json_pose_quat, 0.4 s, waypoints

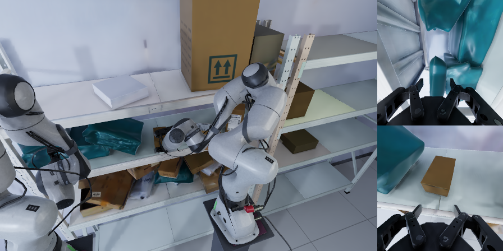R 467 -168 28, 62 6 -78, 11 -99 1, 88. L 467 379 187, 97 24 0, 0 1 -100, 77. Camera -445 -17 907, 76 -25 -61, -31 -95 0
{"right": {"position": [0.467, -0.168, 0.028], "rotation": [0.012, -0.943, -0.053, -0.329], "gripper": 0.088}, "left": {"position": [0.467, 0.379, 0.187], "rotation": [0.559, -0.556, 0.436, -0.434], "gripper": 0.077}}

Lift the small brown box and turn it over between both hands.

{"right": {"position": [0.467, -0.165, 0.035], "rotation": [0.025, -0.939, -0.061, -0.338]}, "left": {"rotation": [0.559, -0.556, 0.436, -0.433], "gripper": 0.076}}
